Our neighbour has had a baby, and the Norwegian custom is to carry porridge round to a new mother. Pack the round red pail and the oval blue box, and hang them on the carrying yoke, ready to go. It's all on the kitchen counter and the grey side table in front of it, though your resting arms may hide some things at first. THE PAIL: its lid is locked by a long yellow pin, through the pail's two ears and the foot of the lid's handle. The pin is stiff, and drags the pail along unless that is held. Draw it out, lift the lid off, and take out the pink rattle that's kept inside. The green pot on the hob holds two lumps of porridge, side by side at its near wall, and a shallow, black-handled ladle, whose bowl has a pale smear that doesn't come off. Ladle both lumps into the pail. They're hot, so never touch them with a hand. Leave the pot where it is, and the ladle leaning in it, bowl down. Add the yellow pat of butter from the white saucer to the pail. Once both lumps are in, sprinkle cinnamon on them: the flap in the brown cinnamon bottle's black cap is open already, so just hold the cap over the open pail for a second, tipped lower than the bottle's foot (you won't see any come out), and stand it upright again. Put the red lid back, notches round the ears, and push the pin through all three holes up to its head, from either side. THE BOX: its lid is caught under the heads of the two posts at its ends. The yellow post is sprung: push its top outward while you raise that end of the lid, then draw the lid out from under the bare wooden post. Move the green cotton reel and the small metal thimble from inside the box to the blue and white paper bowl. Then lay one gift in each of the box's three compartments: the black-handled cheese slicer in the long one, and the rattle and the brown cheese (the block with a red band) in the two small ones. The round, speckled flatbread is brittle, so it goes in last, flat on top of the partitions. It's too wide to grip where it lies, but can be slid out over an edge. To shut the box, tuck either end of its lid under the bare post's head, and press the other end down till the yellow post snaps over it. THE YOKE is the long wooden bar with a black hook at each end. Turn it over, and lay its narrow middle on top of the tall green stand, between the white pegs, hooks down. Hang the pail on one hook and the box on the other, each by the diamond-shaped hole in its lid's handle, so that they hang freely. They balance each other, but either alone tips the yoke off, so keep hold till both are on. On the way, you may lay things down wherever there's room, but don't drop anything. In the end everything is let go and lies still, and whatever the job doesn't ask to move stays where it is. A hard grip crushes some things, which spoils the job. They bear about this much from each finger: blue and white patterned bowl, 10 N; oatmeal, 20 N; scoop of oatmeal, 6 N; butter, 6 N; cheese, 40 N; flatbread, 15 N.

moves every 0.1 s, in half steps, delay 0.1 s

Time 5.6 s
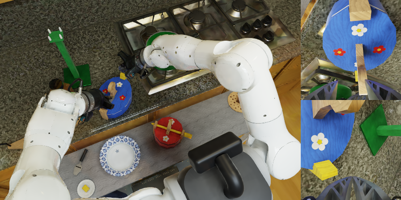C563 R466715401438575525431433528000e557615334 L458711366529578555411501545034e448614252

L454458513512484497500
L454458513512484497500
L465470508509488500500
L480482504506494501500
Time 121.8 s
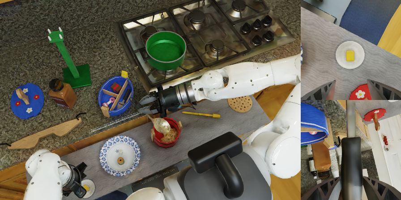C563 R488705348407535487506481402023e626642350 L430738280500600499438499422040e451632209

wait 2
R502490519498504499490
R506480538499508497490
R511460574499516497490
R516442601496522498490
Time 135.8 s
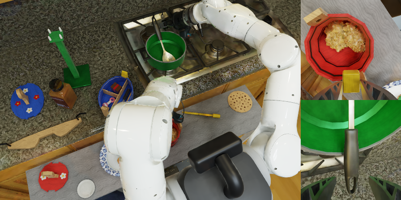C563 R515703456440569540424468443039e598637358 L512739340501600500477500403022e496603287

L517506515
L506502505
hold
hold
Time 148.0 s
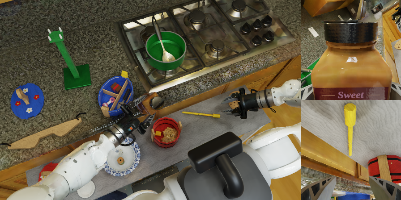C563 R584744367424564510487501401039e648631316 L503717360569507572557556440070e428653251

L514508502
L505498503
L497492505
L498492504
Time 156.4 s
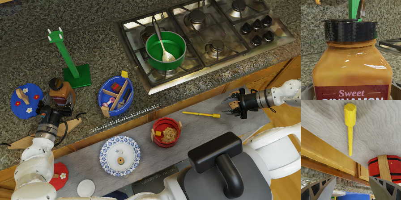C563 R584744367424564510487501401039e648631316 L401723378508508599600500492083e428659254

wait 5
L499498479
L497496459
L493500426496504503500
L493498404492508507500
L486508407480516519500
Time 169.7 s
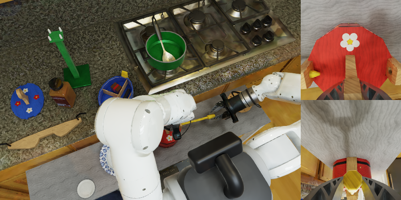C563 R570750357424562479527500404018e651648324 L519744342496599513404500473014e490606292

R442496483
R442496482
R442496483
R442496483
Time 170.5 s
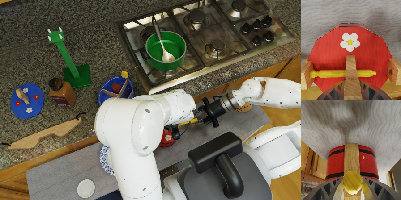C563 R547750351424562479526500404018e652658325 L518744343494599514404498472014e490606292

R449496480 L508502497
R463498485 L508502497
R500500500500500500490 L507500499
R500500500 L505500498
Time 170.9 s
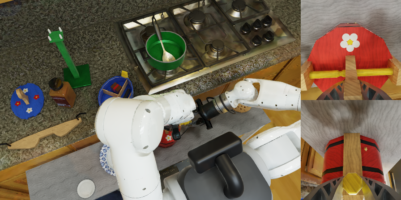C563 R542750349425562479527500404018e652663326 L519745342496599514404500472014e490606292

R500504500
hold
R504500502
hold
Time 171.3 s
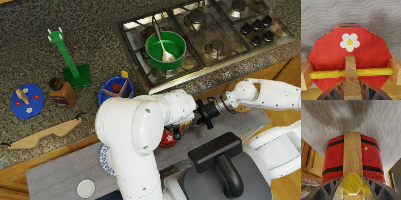C563 R542750349424562479527500404018e652662326 L519745342496599513404500472014e490606292

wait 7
R498502499 L498498499
R494500499
R490500498
R488500497
R488500497
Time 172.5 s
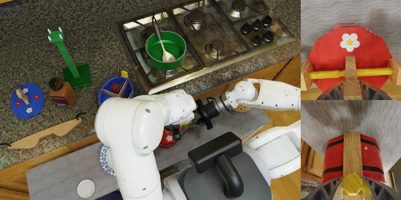C563 R541750349424562479527500404018e652663326 L519745342495599513404499472014e490606292

R486498496 L504498502
R490498498 L505498503
R492498498 L507498503
R494498499 L505498503
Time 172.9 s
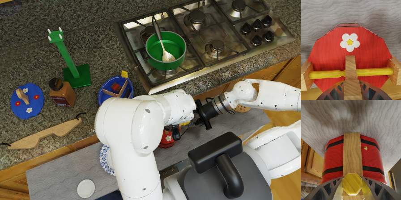C563 R540750349424562479527500404018e652664326 L518745342495599513404498472014e490606292

R494498499 L505498503
R495498497 L507498503
R495498497 L508498502
R494498499 L505498503
R494498499 L505498503
R494498499 L505500503
R495498497 L505500503
R495498497 L508498502
R496498500 L508498502
R496498500 L505500503
R495498497 L505500503
R495498497 L505500503
R494494499 L505500503
R494492499 L504500502
R492492498
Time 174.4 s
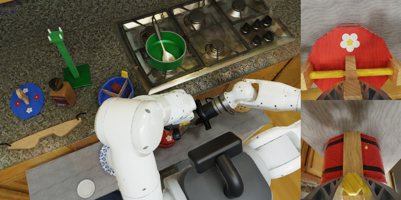C563 R540750348424562479527500404018e652664326 L519745342495599513404499472014e490606292

R488492497
R486494496
R485494495
R488494497
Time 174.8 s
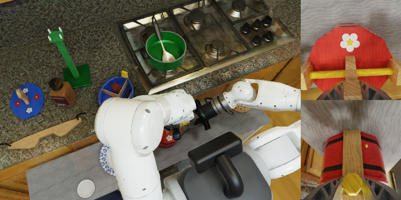C563 R539750348425562479526500404018e652665326 L519745342496599513404499472014e490606292

R492494498
R493494497
R495494497
R495494497
R495494497
R496496498
R498496499
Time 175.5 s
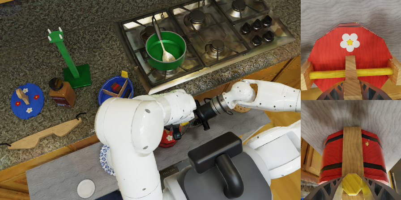C563 R538750348425562479527500404018e652665326 L519745342496599513404500473014e490606292

R498496499
R498498499
R498498499
R498498499500500500525
R498498499500500500525
R502502501501500498518
R506508501
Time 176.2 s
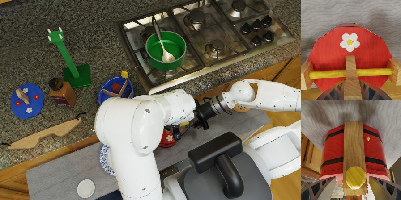C563 R537748348424561479527501404040e652665326 L519745342496599513404500473014e490606292

R504508500
R504506500
R503504499
hold
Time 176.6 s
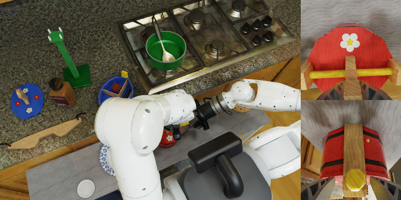C563 R537749348424562479527501404041e652664326 L519745342496599513404500473014e490606292

hold
R515486505
R530470507
R550460515502500496500
R564456519503498495500
R579486533506498483500
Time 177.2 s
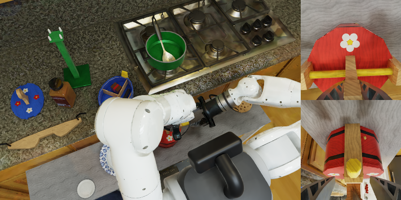C563 R544743350425562479527500404041e652654325 L519745342496599513404500473014e490606292

R585518545509498476500
R598538555514496467508 L498490499499512502490
R608548562514496460508 L496482498499522502490
R610546568516494457505e484476515 L494486499501542498490
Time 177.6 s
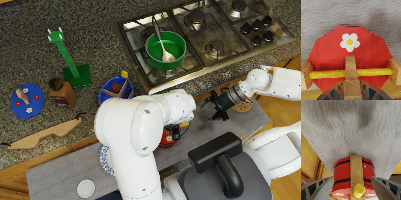C563 R563747358439577482530501405047e651645323 L519744342495599513402498478014e489606291

R610542568518494453500e481476522 L491494496501560498490
R611538568518492449500 L485500490498566499490
R610534568519492447500 L487502490498568499490
R593528564518494453500 L489502490499566497490
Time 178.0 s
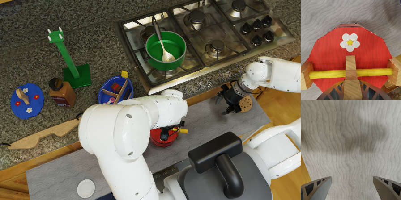C563 R587757372472596491535501406049e648642327 L516742342501599514403498523014e482606288

R581524554515494459500e467478537 L491502487497564496490
R555514537511496472500e467472533 L494504488496550498490
R539508525508496479500 L497506492498540499490
R517504510502498490500 L502510496499526497490
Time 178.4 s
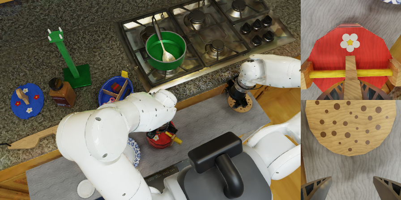C563 R602761381498600500539501408049e643639332 L513742340506599512421498561014e471609287

R503502504 L504514497499514497490
L502510496498506499490
L503504499
hold
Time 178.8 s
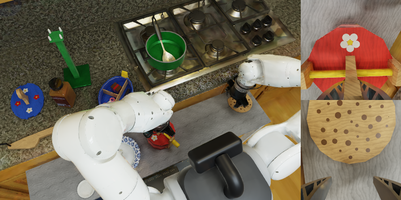C563 R604762382500600501539500408049e642639334 L513744340508599511427498569014e469611288

hold
hold
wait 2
L503500499501500498523
L502500501501500498523
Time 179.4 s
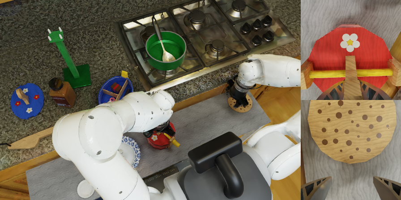C563 R603762382500600501539501408049e642639334 L513744340508599510428499569016e469611288

L501500498500500500518
hold
hold
hold
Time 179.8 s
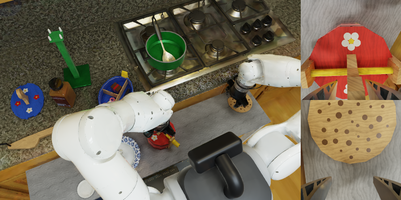C563 R603762382500600501539501408049e642639334 L514744340509599511428499569036e468611288

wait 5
R501516498500496500500
R503532495500494500500
R501544494
R500546496500498500500
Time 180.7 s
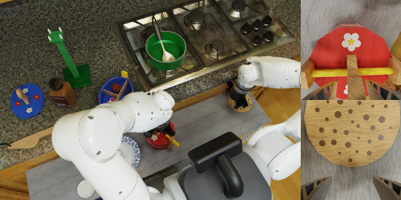C563 R604766382501600501542501409049e642640335 L514744340508599511428499569036e468611288

R499536497e487508518
R499526497e485500517
R502512501
hold
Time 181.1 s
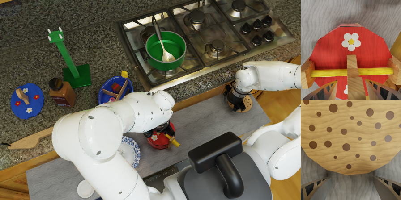C563 R604772381501600501543501410049e640643338 L514744340508599511428499569036e468611288

hold
hold
R509500504
R520500509
R532500513
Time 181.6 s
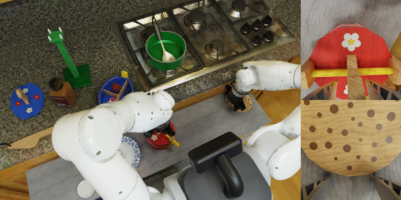C563 R605772382500600501543501410049e640643338 L514744340508599511428499569036e468611288

R533502514
R535502514
R537500515e492490503
R537500515e491488505
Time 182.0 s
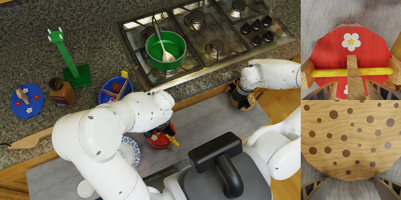C563 R610772385500600501543501410050e641643337 L514744340508599511428499569036e468611288

R539502516
R535502514
R535502514
R531502510
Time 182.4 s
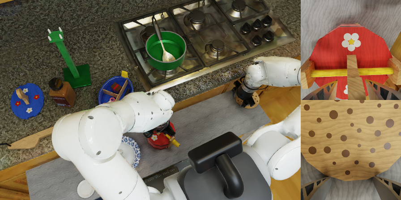C563 R617772388500600501543501410050e640641338 L514744340508599511428499569036e468611288

R525502508
R514500502e494494504
R508502502e493494506
R504502500
